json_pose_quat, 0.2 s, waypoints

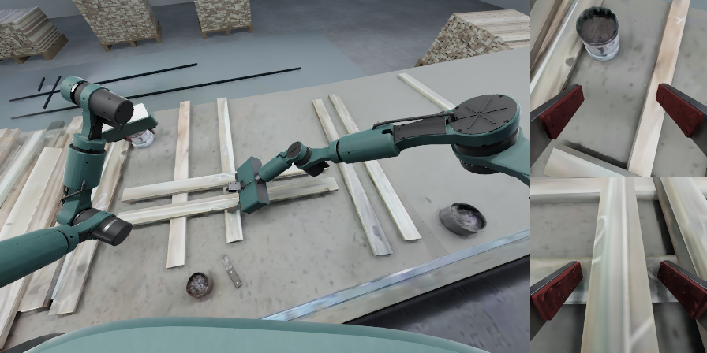R 509 139 35, -15 69 -71, 98 21 0, 70. L 697 462 141, 45 28 -85, 53 -85 0, 70. Base. Head 3 58. Camera 260 3 570, 54 4 -84, 4 -100 -3
{"right": {"position": [0.509, 0.139, 0.035], "rotation": [0.298, -0.581, -0.718, -0.241], "gripper": 0.070}, "left": {"position": [0.697, 0.462, 0.141], "rotation": [0.075, -0.924, -0.267, -0.264], "gripper": 0.070}, "base": [0.000, 0.000, 0.000], "head": [0.051, 1.010]}

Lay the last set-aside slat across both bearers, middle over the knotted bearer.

{"right": {"position": [0.509, 0.140, 0.048], "rotation": [0.299, -0.582, -0.717, -0.240]}, "left": {"rotation": [0.076, -0.924, -0.267, -0.263], "gripper": 0.069}, "head": [0.051, 1.009]}
